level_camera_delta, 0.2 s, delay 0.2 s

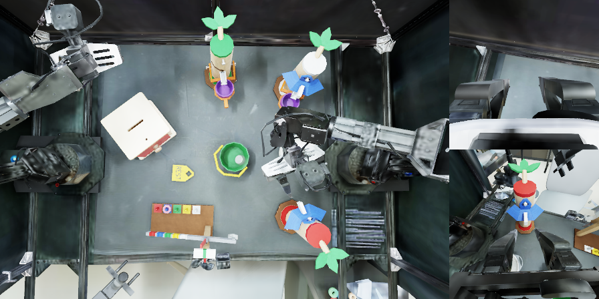R 216 653 -71, 30 51 -81, -93 -1 -36, 40. L -309 648 295, -12 77 63, 98 1 18, 34. Camera 852, 3 100 6, 100 -3 0

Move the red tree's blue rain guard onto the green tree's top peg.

R510520466495500496501 L500500500500500500501
